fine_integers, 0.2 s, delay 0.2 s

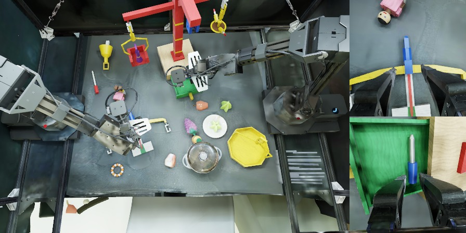R 169 -77 34, 31 27 -91, 90 24 37, 20. L -47 164 62, 55 13 -82, 31 -95 6, 39. Camera -257 -3 828, 29 0 -96, -2 -100 0
16857,-7719,3409,17786,23996,6225,1998,-4688,16350,6248,-29218,-4977,-9171,3915

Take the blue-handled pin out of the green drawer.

16031,-7632,3026,18198,24432,6123,2034,-4682,16343,6251,-29216,-4990,-9177,3894
